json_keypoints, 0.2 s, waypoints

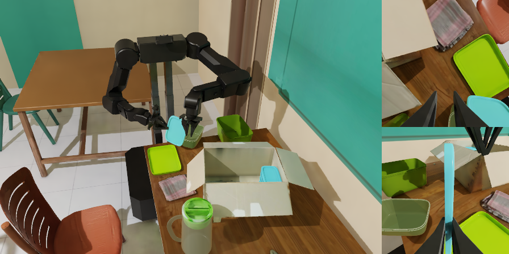R 293 -40 162, 59 77 -24, 80 -60 3, 8. L 460 44 218, 23 -17 -96, -55 -83 1, 22. Camera 1658 -246 1105, -80 20 -57, 24 97 0
{"right": {"points": [222.5, -132.7, 190.2, 281.8, -31.3, 161.5, 304.4, -48.2, 162.4]}, "left": {"points": [432.1, 64.5, 333.1, 448.6, 26.6, 218.5, 471.6, 61.4, 218.0]}}

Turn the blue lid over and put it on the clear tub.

{"right": {"points": [187.6, -84.9, 191.4, 250.2, 12.5, 158.3, 264.2, 5.7, 170.9]}, "left": {"points": [437.4, 66.2, 334.5, 454.7, 29.5, 219.6, 477.7, 65.2, 219.5]}}
